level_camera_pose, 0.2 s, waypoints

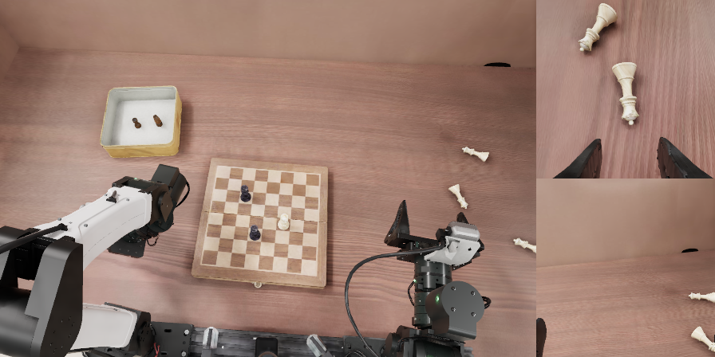R 291 621 222, 19 4 98, 98 7 -19, 96. L -330 747 215, -70 71 1, 3 2 100, 36. Camera 809, 0 90 43, 100 0 0
R573655306519504598598507481096 L417687304430571501503502600036

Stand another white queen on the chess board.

L417687303430572500502502600036
